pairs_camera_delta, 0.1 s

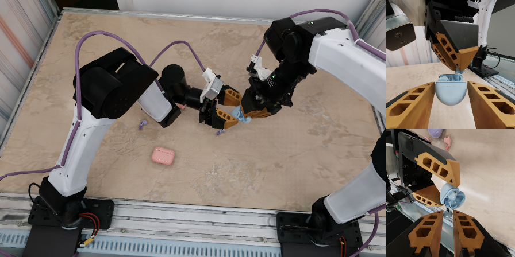R 140 -37 672, -43 55 72, 89 12 44, 15. L 115 -43 709, 92 32 -21, -38 79 -48, 49. Camera 716, 2 -48 -87

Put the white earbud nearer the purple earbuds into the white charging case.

R: position x=-1 y=-1 z=+2 rotation rx=+0.4 ry=-0.1 rz=+0.1 grip=-4 | L: position x=+0 y=+0 z=+0 grip=-4
